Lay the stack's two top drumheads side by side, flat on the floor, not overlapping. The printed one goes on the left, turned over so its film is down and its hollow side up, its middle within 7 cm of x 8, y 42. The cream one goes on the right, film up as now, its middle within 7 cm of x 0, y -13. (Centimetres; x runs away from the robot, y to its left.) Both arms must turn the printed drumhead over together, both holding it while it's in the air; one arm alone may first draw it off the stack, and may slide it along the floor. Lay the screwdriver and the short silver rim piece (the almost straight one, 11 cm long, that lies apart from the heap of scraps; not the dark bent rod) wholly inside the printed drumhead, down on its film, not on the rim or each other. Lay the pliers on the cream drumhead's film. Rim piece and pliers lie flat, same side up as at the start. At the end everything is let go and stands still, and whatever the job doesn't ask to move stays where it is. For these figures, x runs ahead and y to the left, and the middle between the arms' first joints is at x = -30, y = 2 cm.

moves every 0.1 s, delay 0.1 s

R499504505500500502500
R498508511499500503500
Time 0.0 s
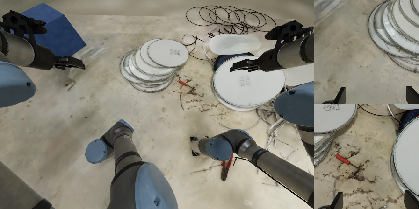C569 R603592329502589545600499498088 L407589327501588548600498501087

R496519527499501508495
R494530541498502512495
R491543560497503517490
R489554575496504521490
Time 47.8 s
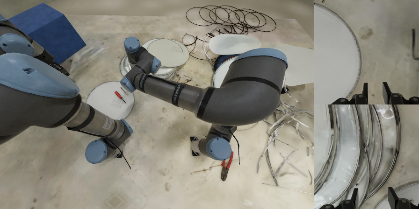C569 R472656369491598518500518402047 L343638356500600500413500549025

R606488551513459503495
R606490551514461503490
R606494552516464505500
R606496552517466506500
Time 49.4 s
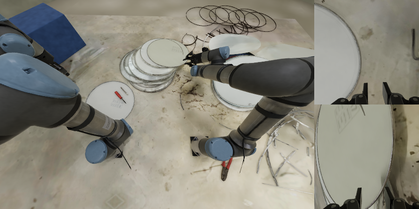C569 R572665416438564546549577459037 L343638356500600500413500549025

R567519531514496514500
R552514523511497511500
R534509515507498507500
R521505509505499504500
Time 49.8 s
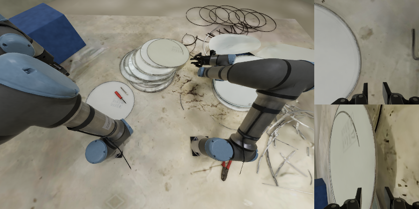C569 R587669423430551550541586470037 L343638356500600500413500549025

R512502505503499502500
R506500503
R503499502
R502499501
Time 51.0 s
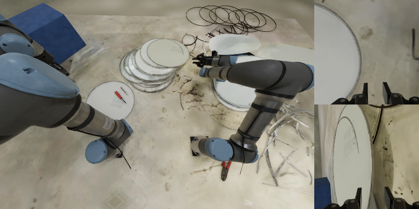C569 R590670425429548551540588472037 L343638356500600500413500549025

R468517517
R461522522
R457524524
R463522522
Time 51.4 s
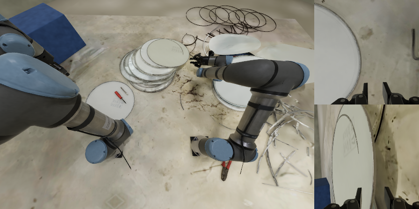C569 R582674429429548551540587472037 L343638356500600500413500549025

R469519518
R478513513498501502495
R485508509497501504495
R489505506496501505485
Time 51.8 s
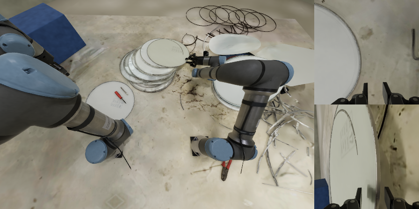C569 R576678433428548551539588472037 L343638356500600500413500549025

R492502504496500506485
R494501503496500506466
R495501502497500506469
R497494502498500505474
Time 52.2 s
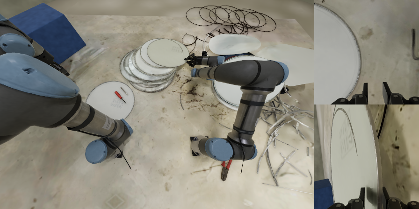C569 R574678434426546549535588469022 L343638356500600500413500549025

R498487502500500505479
R498475504502500505480
R498464505503501506481
R497453507505501508482
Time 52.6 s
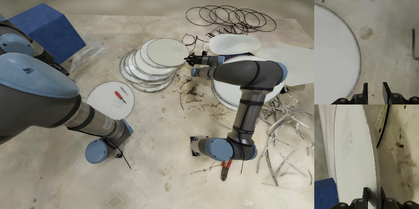C569 R573675435424543549531590469018 L343638356500600500413500549025

R496443508506501509490
R494436509507501510484
R493432509508501510485
R495427501511501509487
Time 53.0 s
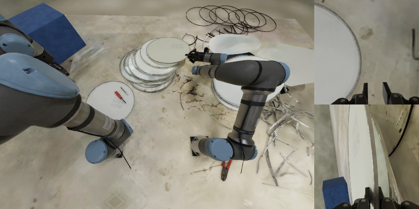C569 R572662437422535552524593473012 L343638356500600500413500549025

R498423493513500508489
R504428471513498506491
R510435451513496505493
R516455427509493504493
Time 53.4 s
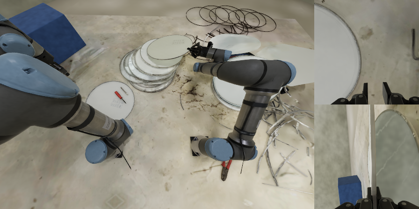C569 R572645434420525555518597483008 L343638356500600500413500549025

R521471410506490502493
R525485398503489501493
R527493391502487501493
R528497387501487501493
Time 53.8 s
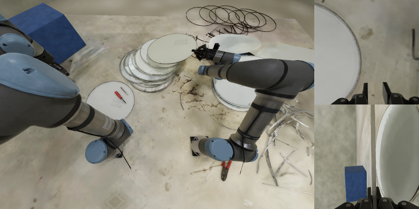C569 R577639413416521549518598489007 L343638356500600500413500549025

R528499385501487501493
R528500384500487501493
R528500384500487501493
R527501390500487500493
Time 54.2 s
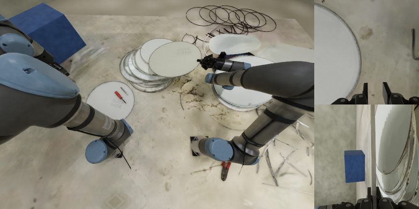C569 R584639386411521540519598491007 L343638356500600500413500549025

R521500411500490501493
R519501420501491501493
R515500432501492501493
R516501432500492501493
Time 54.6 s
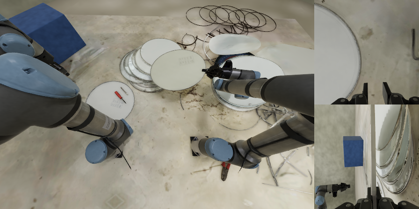C569 R589639365407521532520598493007 L343638356500600500413500549025

R513500439500493501493
R515501431500492501493
R513500440500494501493
R515503429500493501493
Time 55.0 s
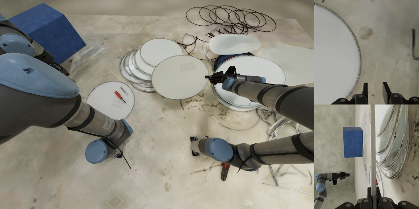C569 R592640350406521526520598494007 L343638356500600500413500549025

R518506419500492501493
R519513412500492500493
R519519407501492500493
R517527410501494501493
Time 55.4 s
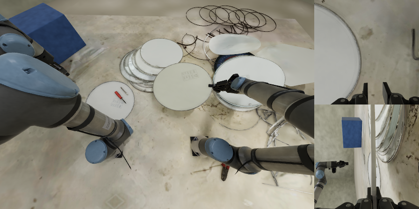C569 R596643332404521520520598495007 L343638356500600500413500549025

R515534413500495501493
R513538421500497501493
R511542428
R508537442
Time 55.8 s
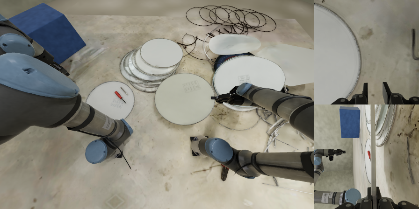C569 R600651312404520517520598497007 L343638356500600500413500549025

R506531455
R503521470
R502513482
R500507490
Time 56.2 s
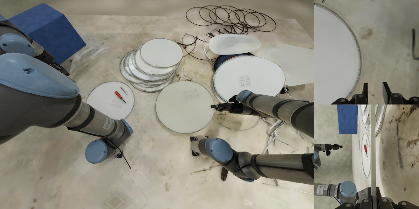C569 R601658302403520516520598497007 L343638356500600500413500549025

R500503494
R499502497
R499501498
hold
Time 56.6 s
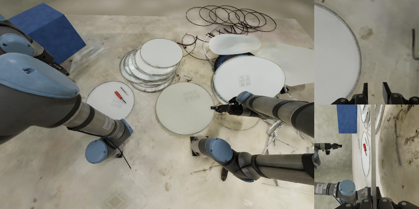C569 R601659300403520516520598497007 L343638356500600500413500549025

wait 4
R499504500
R497509499
R495518498
R494526497500500499493
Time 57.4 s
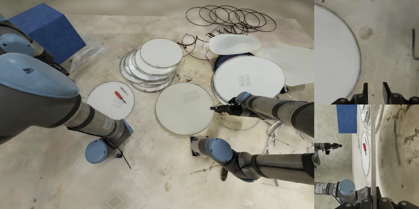C569 R601660300403520516520598496007 L343638356500600500413500549025

R495532497500500497493
R497536498499500494493
R500543499498500489493
R503549499498500484493
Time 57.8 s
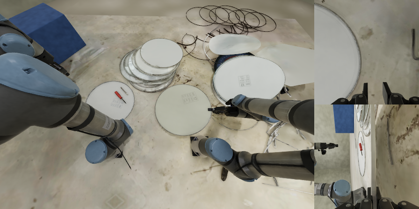C569 R600668299404523516523597496007 L343638356500600500413500549025

R504552499497500481493
R505552499497500479493
R504545500497500481491
R504538500498500484489
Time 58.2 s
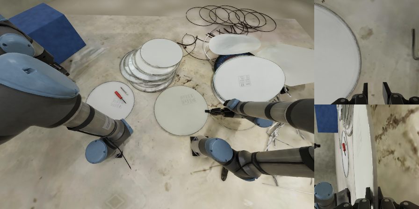C569 R600680299409538515537593494014 L343638356500600500413500549025

R503526500499500489511
R502517500499500493510
R501509500500500496509
R501505500500500498508
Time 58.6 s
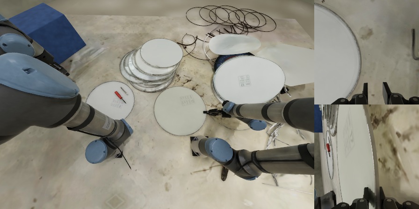C569 R601686299412546515545589492017 L343638356500600500413500549025

R500502500500500499507
hold
hold
hold
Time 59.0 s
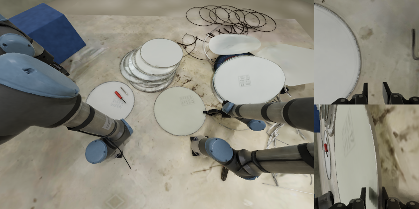C569 R601687299413547515546588492025 L343638356500600500413500549025

R505500499499500497500
R510500498499500493500
R519501497498500487500
R527500497497500482500
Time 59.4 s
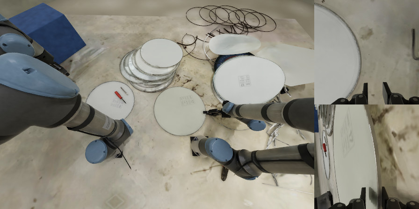C569 R602687299414550514549587492025 L343638356500600500413500549025

R536486496497502477506
R543471495496505473506
R550452490497508470514
R555437485497511468514
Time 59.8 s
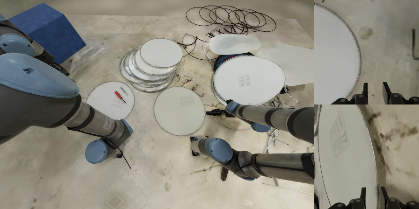C569 R611683297426566514565575488027 L343638356500600500413500549025

R557440464497513469516
R557448444498513470513
R554464423498513473511
R550479408498511476507
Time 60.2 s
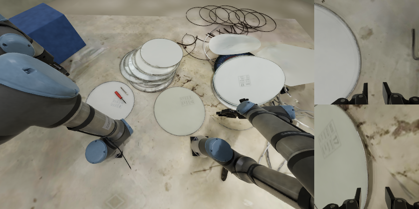C569 R624670288447583518580556479041 L343638356500600500413500549025

R544490397498510478507
R540497391498509480505
R531501387498509480506
R523504385498509480505
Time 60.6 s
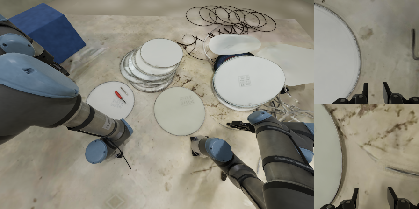C569 R635667264465591521587540471046 L343638356500600500413500549025

R511506384498509480506
R501507383498509480505
R488509384497509481506
R479510385497509481506
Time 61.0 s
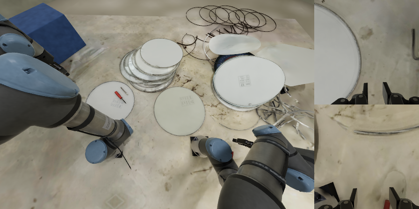C569 R638669236482596521590525463051 L343638356500600500413500549025

R469511388497509482507
R461511391498508482506
R460510402498507484506
R460509412498507485505
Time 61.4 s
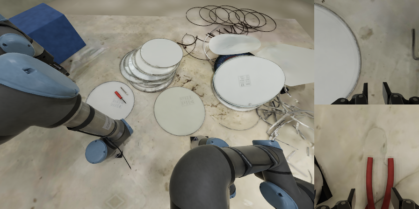C569 R631671209499598520589510456057 L343638356500600500413500549025

R466507431498505488500
R473506448499504491500
R482504467499502494500
R489502481500501497500
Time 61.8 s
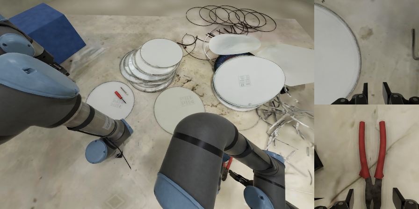C569 R623673193509598518588501453060 L343638356500600500413500549025

R494501490
R497500495
R499499498
hold
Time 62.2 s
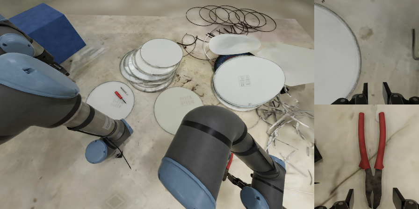C569 R621674191510598519588500452060 L343638356500600500413500549025

hold
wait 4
R501506501
R502512502
R505528505500501500500
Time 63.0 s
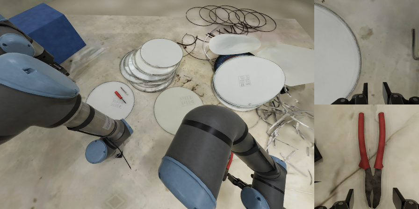C569 R622674191510598518588500452060 L343638356500600500413500549025

R506543508
R506548509
R505550510
R503543509
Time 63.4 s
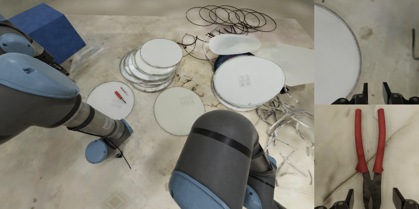C569 R623683192510598518588500452060 L343638356500600500413500549025

R502535508
R501525506500501500491
R500517504500501500491
R500510502500501500460
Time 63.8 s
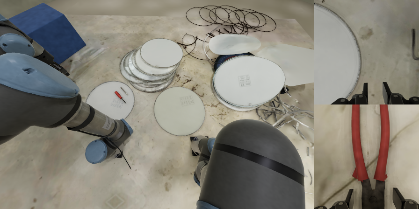C569 R624691194510598518587500451060 L343638356500600500413500549025

R499505501500501500460
R499503501500500500460
R499502501500500500460
R499501501500500500460
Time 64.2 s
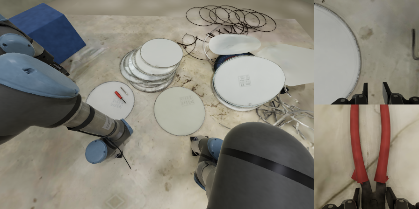C569 R624692194511598518587500451039 L343638356500600500413500549025

R499501501500500500462
R498501500500500501462
R498501500500500501462
R498501500
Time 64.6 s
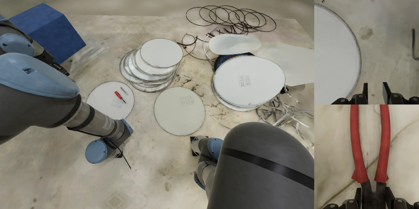C569 R624692194511598518587500451039 L343638356500600500413500549025

R498501500
R498495500
R498488500
R499469502
R502450504500498500490
R506440525500491500490
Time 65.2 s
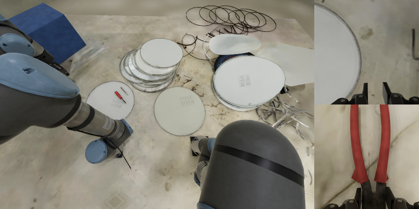C569 R624688194510598518587500451039 L343638356500600500413500549025

R510436544500484499490
R516448570500476499490
R520463590500469499490
R522476603500464500490
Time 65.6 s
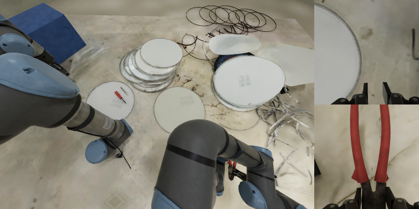C569 R628674206507598520593500464039 L343638356500600500413500549025

R524485611500462500490
R520491615500460500490
R517494618500459500490
R505495619500457500490
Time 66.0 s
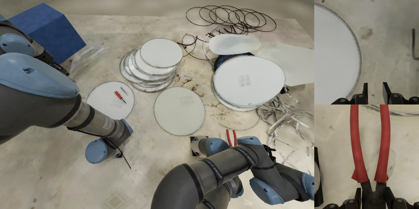C569 R635670232501598521600500496039 L343638356500600500413500549025

R496495620500455500490
R477495616500454500490
R460496612500454500490
R440497601500456500490
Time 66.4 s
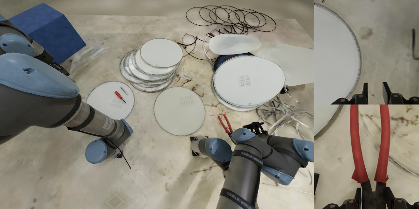C569 R634670261493598520595500532039 L343638356500600500413500549025

R424498591500458499490
R409499577500461499490
R399499565500464499490
R392501554500466500490
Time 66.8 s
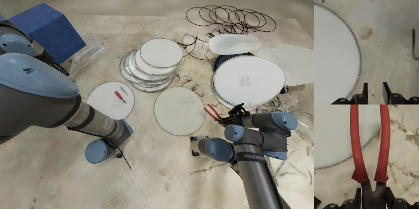C569 R616669283487598516578500563039 L343638356500600500413500549025

R389501547500468500490
R387501543500469500490
R386502541500470500490
R386505540500471500490
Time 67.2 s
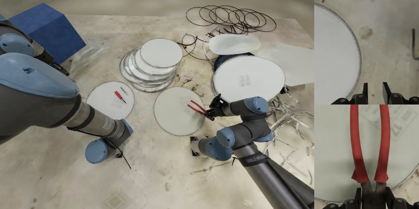C569 R590669295483598512559500581039 L343638356500600500413500549025

R387507540501472500490
R405526533501476500490
R423543526500481500490
R449553517500487500490
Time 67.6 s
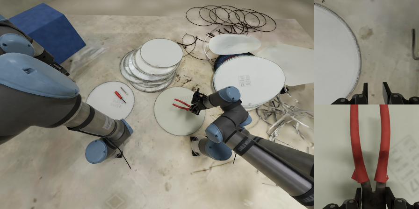C569 R565673305481598508539500592039 L343638356500600500413500549025

R470557509500492500490
R485550503500496500490
R493540501
R497527500500499500522
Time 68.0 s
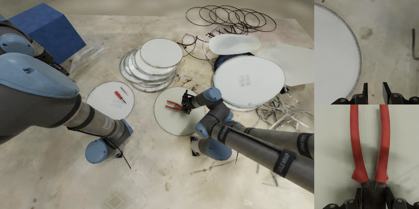C569 R558686307481598507533500594039 L343638356500600500413500549025

R499517500500500500522
R500509500500500500522
R502506498499500500522
R500500500500500500522
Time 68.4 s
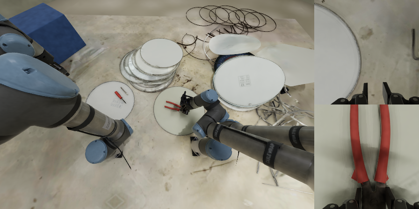C569 R557689308480598507533500594054 L343638356500600500413500549025

R500500500500500500506
hold
hold
R502493499
R503486499
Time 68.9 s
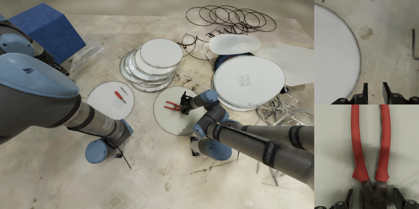C569 R557689308480598507533500594060 L343638356500600500413500549025

R509467499
R515450499
R528430502
R539416504
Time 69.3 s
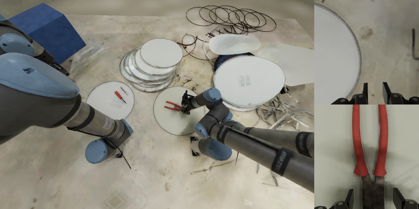C569 R559680308480598507533500594060 L343638356500600500413500549025

R545413505
R547415506
R540430504
R532445503
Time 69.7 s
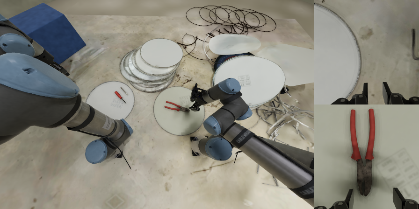C569 R570660309480598507533500594060 L343638356500600500413500549025

R521464502
R513479501
R507489501
R504494501
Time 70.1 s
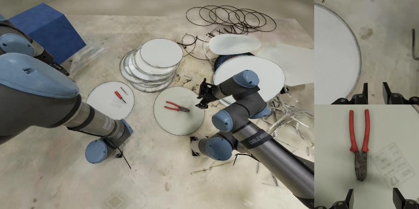C569 R575652309480598507533500594060 L343638356500600500413500549025

R502497501
R501498500
hold
hold
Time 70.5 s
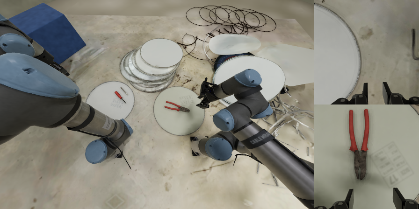C569 R575651309480598507533500594060 L343638356500600500413500549025

hold
hold
hold
hold
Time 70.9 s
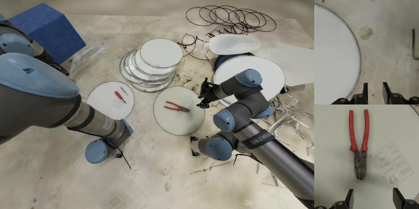C569 R575651309480598507533500594060 L343638356500600500413500549025

hold
hold
hold
hold
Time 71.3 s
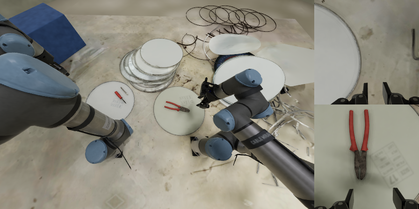C569 R575651309480598507533500594060 L343638356500600500413500549025

hold
hold
hold
hold
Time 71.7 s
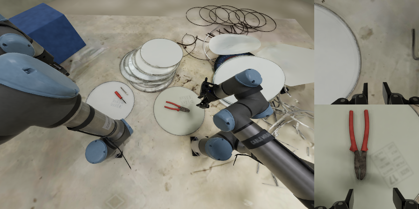C569 R575651309480598507533500594060 L343638356500600500413500549025

done
